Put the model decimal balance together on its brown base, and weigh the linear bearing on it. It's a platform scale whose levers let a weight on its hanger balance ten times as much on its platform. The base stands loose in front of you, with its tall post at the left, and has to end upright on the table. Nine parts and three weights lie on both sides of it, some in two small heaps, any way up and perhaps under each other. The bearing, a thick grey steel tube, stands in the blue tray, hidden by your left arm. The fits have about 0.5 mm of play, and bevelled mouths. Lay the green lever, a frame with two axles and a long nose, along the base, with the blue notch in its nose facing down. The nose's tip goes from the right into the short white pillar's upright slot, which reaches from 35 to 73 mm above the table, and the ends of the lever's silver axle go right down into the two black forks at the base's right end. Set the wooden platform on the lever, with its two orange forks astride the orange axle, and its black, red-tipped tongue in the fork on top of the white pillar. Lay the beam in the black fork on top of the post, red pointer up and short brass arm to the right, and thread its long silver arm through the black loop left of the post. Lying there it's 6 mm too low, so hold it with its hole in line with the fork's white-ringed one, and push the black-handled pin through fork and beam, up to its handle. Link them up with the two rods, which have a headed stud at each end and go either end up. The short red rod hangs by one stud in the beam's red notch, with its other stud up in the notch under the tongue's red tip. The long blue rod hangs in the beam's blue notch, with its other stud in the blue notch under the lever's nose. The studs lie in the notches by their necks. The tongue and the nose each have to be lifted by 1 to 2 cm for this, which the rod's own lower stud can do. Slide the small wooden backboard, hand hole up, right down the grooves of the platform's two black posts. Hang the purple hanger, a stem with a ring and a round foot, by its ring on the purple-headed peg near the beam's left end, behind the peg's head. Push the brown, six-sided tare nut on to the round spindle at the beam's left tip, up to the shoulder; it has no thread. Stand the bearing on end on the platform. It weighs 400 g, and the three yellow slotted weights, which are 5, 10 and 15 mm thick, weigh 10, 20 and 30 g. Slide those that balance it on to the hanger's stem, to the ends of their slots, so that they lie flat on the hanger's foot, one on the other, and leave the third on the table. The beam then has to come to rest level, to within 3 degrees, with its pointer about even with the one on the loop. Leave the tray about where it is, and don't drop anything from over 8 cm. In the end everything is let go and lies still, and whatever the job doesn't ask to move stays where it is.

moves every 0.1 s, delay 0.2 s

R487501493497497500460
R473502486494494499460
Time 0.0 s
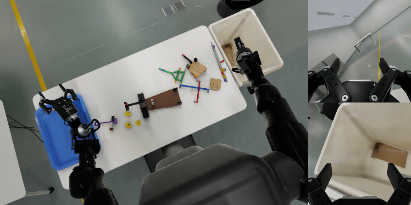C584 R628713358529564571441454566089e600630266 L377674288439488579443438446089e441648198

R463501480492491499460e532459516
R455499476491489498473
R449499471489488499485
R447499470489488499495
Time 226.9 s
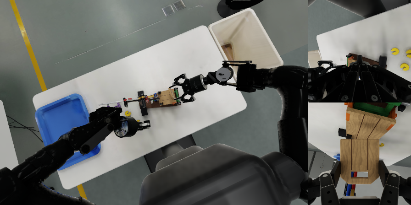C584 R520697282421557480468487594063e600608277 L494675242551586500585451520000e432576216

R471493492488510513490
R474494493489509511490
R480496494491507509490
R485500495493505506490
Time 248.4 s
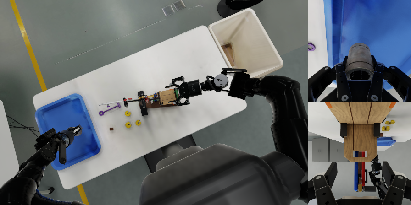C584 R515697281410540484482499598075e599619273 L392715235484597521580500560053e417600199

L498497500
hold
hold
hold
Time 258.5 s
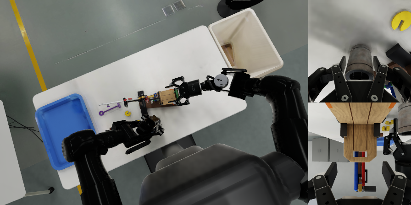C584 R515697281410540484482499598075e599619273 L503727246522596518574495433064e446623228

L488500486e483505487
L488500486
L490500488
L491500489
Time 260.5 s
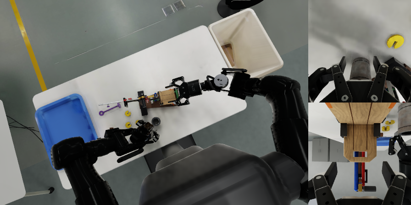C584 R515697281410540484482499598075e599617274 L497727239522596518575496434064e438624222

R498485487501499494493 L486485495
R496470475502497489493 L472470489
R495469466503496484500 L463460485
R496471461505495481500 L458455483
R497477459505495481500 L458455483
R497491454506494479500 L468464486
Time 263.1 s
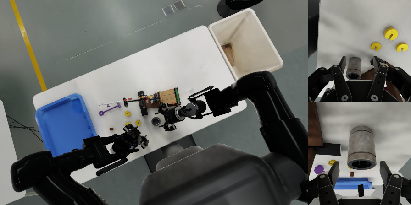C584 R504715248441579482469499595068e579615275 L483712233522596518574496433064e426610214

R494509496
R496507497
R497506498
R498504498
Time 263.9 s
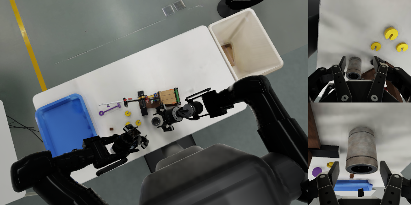C584 R502717248441579482469499595068e578619274 L483712233522596518574496433064e426610214

hold
hold
hold
hold
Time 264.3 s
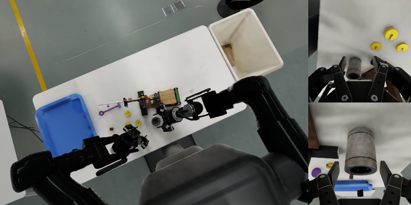C584 R502718247441579481469499595068e578619273 L483712233522596518575496433064e426610214

hold
R498507500
R497514499
R495519499
R495519498500501500500
R496519498
R496517498e499518490
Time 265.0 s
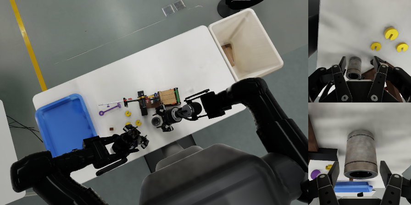C584 R502721247441579481469499595068e577621272 L483712233522596518575496433064e426610214

R497515499e501517490
R497513499
R497510500
R498510500
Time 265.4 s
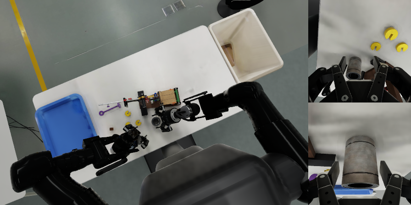C584 R501725247441579482469499595068e576625270 L483712233522596518575496433064e426610214

R498509500
R498509499
R498507499
R498504499e503507495
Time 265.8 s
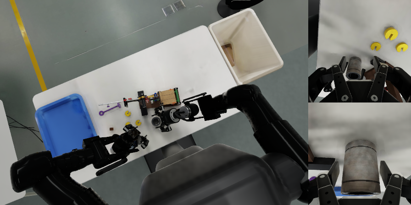C584 R500727247442579482469499595068e576627269 L483712233522596518575496433064e426610214

R498502500e503506496
hold
hold
hold
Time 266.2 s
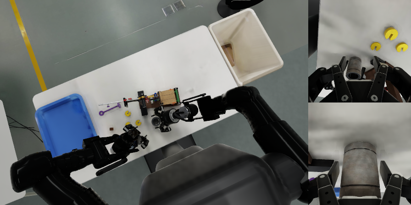C584 R500728246441579482469499595068e576628268 L483712233522596518575496433064e426610214

R501501502
hold
hold
R501500500500500500460
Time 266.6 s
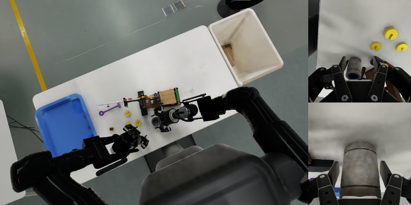C584 R500728246441579482469499595068e577629267 L483712233522596518575496433064e426610214

R500500500500500500460
R500500500500500500460
R500500500500500500460
R500500500500500500460
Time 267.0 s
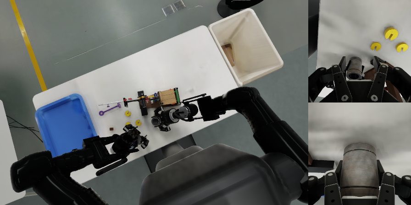C584 R500728247441579482469499595053e577629267 L483712233522596518575496433064e426610214

R500500500500500500460
R500494500
R500488500
R500477500
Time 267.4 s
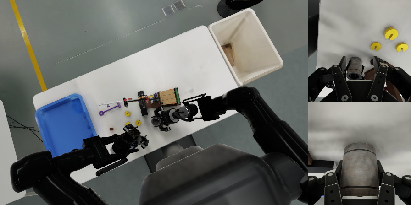C584 R500728247441579482470499595053e577629268 L483712233522596518575496433064e426610214

R498467500
R497459500
R496454500
R496462500e514482512
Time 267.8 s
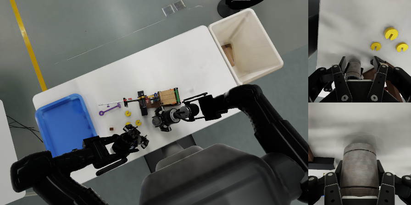C584 R501724246442579482469500595053e579626270 L483712233522596518575496433064e426610214

R496471500e511488508
R497480500
R497487501
R496490501
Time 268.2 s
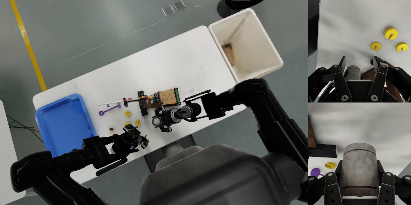C584 R501717246442580482470500595053e581622272 L483712233522596518575496433064e426610214

R496493501
R497497501
R498499501
hold
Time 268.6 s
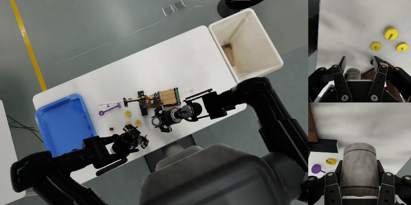C584 R500714246442579482469499595053e582621273 L483712233522596518575496433064e426610214

R500503500
R501503499
R501503499
R501503498
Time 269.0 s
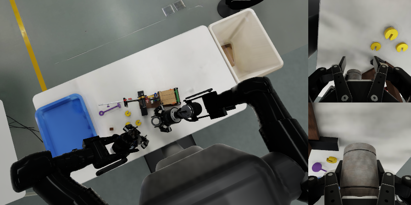C584 R500714247441579482470499595053e582621273 L483712233522596518575496433064e426610214

R501502498
R501502498
R501501498
R501501498
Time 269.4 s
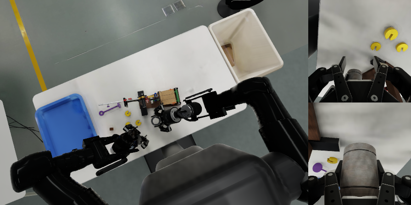C584 R500714247441579482469499595053e582621273 L483712233522596518575496433064e426610214

hold
hold
hold
hold
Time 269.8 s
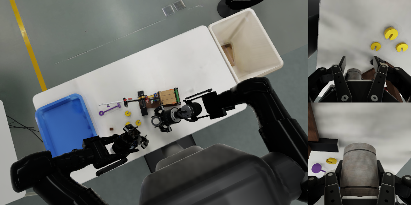C584 R500714246441579482469499595053e582621273 L483712233522596518575496433064e426610214

hold
R506480509500503500490
R512461517501506500490
R521446529501511499490
R526436540502514499490
R531441544502516499490
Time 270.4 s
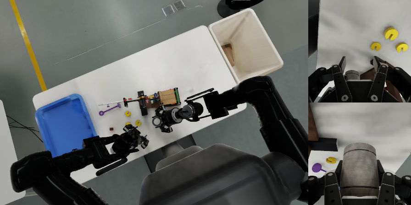C584 R502710248441579483472500596053e586618274 L483712233522596518575496433064e426610214

R533447547503517499490
R533455547503517500490
R535469549503518500490
R537482551503519500490
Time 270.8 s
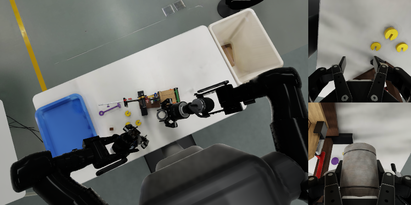C584 R509698257440580491484500599053e595610277 L483712233522596518575496433064e426610214

R536492550503519499490
R531507550502517499490
R524517546502515500490
R519524542501512500490
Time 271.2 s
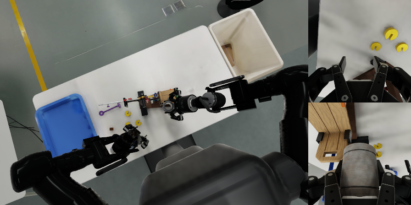C584 R516694268440580501498498600053e603606277 L483712233522596518575496433064e426610214

R510525537501509500490
R504524532501506500490
R499522526501504500490
R495518521
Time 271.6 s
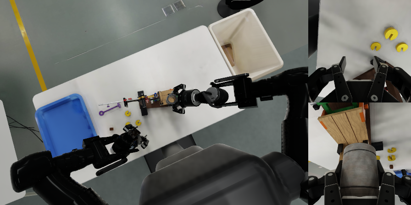C584 R519700278441580507508497600053e605608276 L483712233522596518575496433064e426610214

R495514516
R496513511
R497512508
R498511506
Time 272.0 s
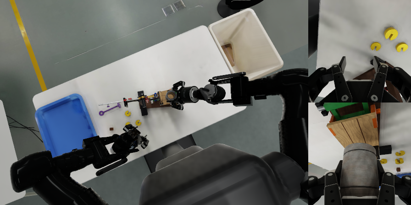C584 R518703281441580508509497600053e603610276 L483712233522596518575496433064e426610214

R499511504
R499510503
R499510503
R499509502
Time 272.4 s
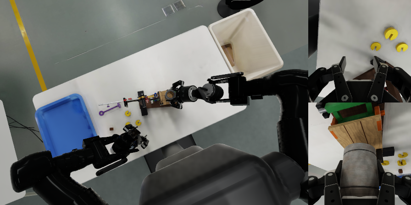C584 R518706282441580508509497600053e602611276 L483712233522596518575496433064e426610214

R500507502
R500505502
R500503502
R500502501
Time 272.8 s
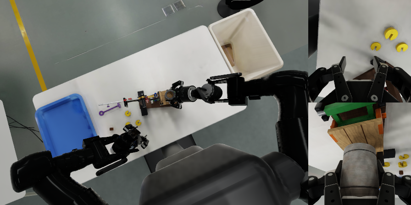C584 R518707282441580508509497600053e601612276 L483712233522596518575496433064e426610214

hold
hold
hold
hold
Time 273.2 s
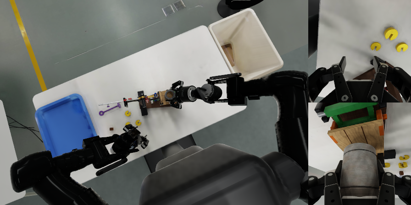C584 R518708282441580508509497600053e601613275 L483712233522596518575496433064e426610214

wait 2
R499502500
R498504500500500502490
R498506500
R499508500
R499508500
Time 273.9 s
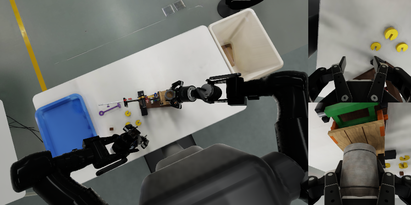C584 R517709282440580508509497600053e601613275 L483712233522596518575496433064e426610214

R500508500
R500508500
R500508500
R500507500
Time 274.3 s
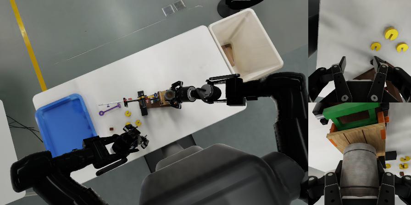C584 R517710282439579508509497600053e600615275 L483712233522596518575496433064e426610214

R500505500
R500503499
hold
hold
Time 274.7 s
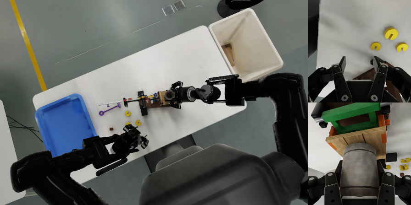C584 R517711282439579508509497600053e600615275 L483712233522596518575496433064e426610214

hold
R500501500500500500514
R501501500500500500510
R501501500500500499508
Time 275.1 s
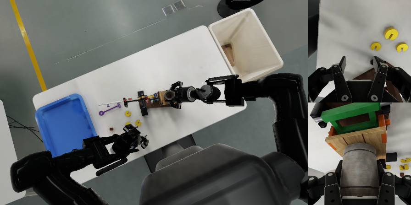C584 R517712282439579508509497600058e600616275 L483712233522596518575496433064e426610214

hold
hold
hold
R506500500
R512499499
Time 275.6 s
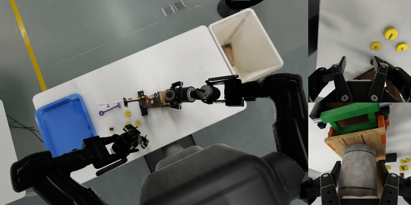C584 R517712282439579508509497600062e600616275 L483712233522596518575496433064e426610214

R523499498
R533499499
R540499497
R543499496
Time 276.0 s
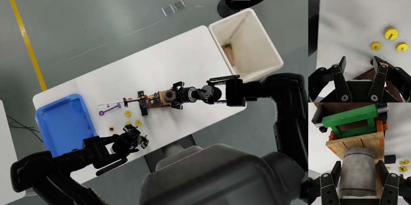C584 R522712282440580508509496600062e603614274 L483712233522596518575496433064e426610214

R542499495
R533499496
R529499496
R526500496
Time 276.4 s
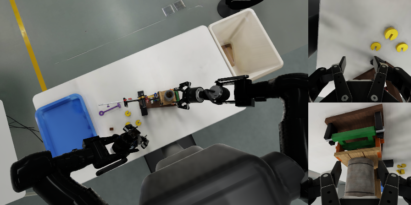C584 R530712282440580509509496600062e608613273 L483712233522596518575496433064e426610214

R524500496
R521500497
R518499497
R516499497
